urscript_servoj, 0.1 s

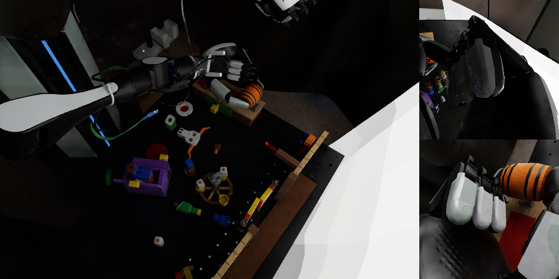R joints -25 -110 72 -125 -21 -39, 452 199 96, 77 0 -64, 1 -100 1, 49, tips 38 108 71, 39 35 77, 24 75 5, 40 72 -8, 55 71 -20. L joints -34 -43 51 37 76 57, 413 306 237, -20 -3 -98, 98 -8 -20, 0, tips 20 -84 76, 18 -57 77, 14 -73 18, 31 -74 7, 48 -74 -3. Camera 628 -214 665, -28 38 -88, 80 59 0
servoj([-0.4436, -1.9281, 1.2571, -2.1761, -0.3685, -0.6812]) # right
rq_move(125) # right
set_thumb([0.038, 0.108, 0.071]) # right
set_index([0.039, 0.035, 0.077]) # right
set_middle([0.024, 0.075, 0.005]) # right
set_ring([0.040, 0.072, -0.008]) # right
set_little([0.055, 0.071, -0.020]) # right
servoj([-0.5858, -0.7527, 0.8871, 0.6377, 1.3211, 0.9980]) # left
rq_move(255) # left
set_thumb([0.020, -0.084, 0.076]) # left
set_index([0.018, -0.057, 0.077]) # left
set_middle([0.014, -0.073, 0.018]) # left
set_ring([0.031, -0.074, 0.007]) # left
set_little([0.048, -0.074, -0.003]) # left

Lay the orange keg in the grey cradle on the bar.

servoj([-0.4454, -1.9351, 1.2617, -2.1773, -0.3689, -0.6831]) # right
rq_move(255) # right
